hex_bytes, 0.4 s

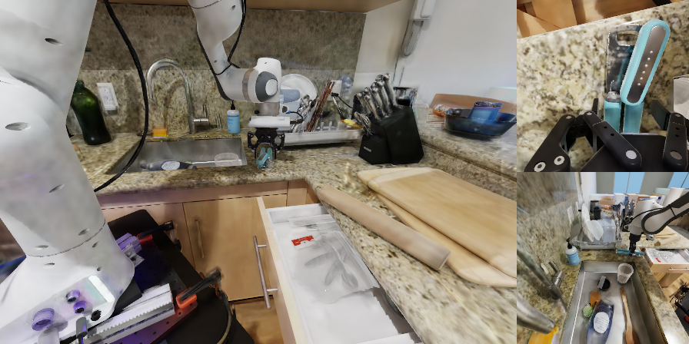R 29 333 773, -2 100 -1, -100 -2 6, 73. Camera 508, 0 46 89, 100 0 0

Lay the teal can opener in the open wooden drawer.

7FA8018048067FD7F7A17
